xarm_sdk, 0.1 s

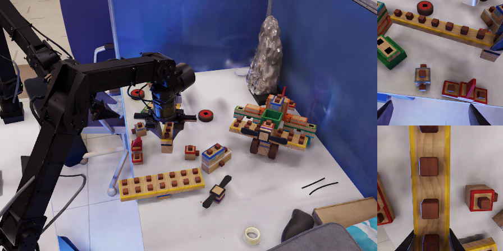R 409 -98 88, 7 11 -99, 88 -47 1, 31. L 295 35 130, 77 -12 -63, -9 -99 7, 76. Camera 161 -819 740, 31 71 -63, 92 -40 0
right.set_servo_cartesian([408.7, -97.7, 87.7, 179.6, -7.4, 61.9])
right.set_gripper_position(304)
left.set_servo_cartesian([294.7, 34.6, 130.3, 173.5, -50.9, -0.1])
left.set_gripper_position(740)

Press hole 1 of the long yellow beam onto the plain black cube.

right.set_servo_cartesian([407.5, -99.8, 72.4, 180.2, -6.7, 63.4])
right.set_gripper_position(3)
left.set_servo_cartesian([294.7, 34.7, 130.2, 173.5, -50.8, -0.1])
left.set_gripper_position(749)
